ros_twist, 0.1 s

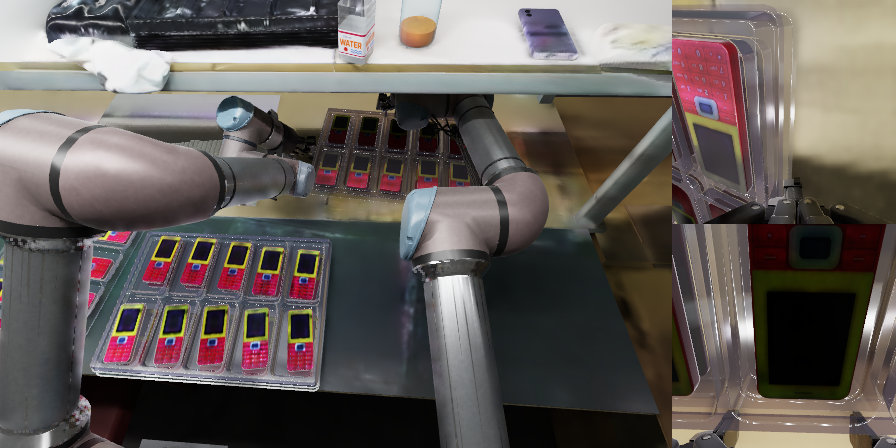R 991 -113 10, 43 -4 -90, 10 99 0, 88. L 800 152 23, 44 -42 -80, 9 90 -42, 0. Camera 65 -3 754, 56 7 -83, 7 -100 -4

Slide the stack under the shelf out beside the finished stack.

right_twist: {linear: {x: -0.033, y: -0.052, z: -0.004}, angular: {x: 0.02, y: 0.18, z: 0.01}}
right_gripper: {position: 0.088}
left_twist: {linear: {x: -0.028, y: -0.050, z: 0.004}, angular: {x: 0.01, y: 0.00, z: 0.06}}
left_gripper: {position: 0.000}
